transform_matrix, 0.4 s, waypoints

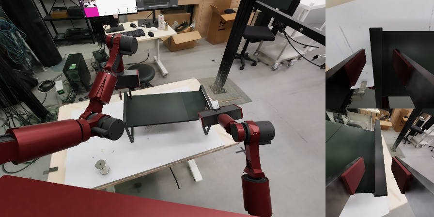R 626 -153 180, 83 8 -55, 25 -94 23, 44. L 648 284 180, 1 0 -100, 26 -97 0, 44. Base. Head 8 48. Camera 95 11 737, 66 9 -74, 14 -99 0
right matrix: 0.497 0.249 0.832 0.626 0.329 -0.940 0.084 -0.153 0.803 0.232 -0.549 0.180; gripper: 0.044
left matrix: 0.966 0.258 0.007 0.648 0.258 -0.966 -0.001 0.284 0.006 0.003 -1.000 0.180; gripper: 0.044
base: 0.000 0.000 0.000
head: 0.139 0.837

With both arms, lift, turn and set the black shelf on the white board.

right matrix: 0.506 0.258 0.823 0.627 0.342 -0.936 0.083 -0.152 0.792 0.239 -0.562 0.177; gripper: 0.043
left matrix: 0.963 0.266 0.028 0.647 0.266 -0.964 0.009 0.284 0.030 -0.001 -1.000 0.180
